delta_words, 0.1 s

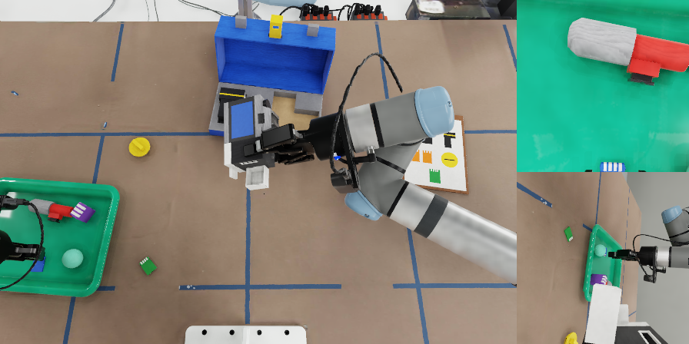R -6 571 245, -92 39 -8, -39 -92 -11, 61. L -518 779 86, 0 100 0, 100 0 0, 42. Camera 821, 0 94 35, 100 0 0

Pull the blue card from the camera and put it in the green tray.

R right 0 close 41 L left 1 up 12 close 1
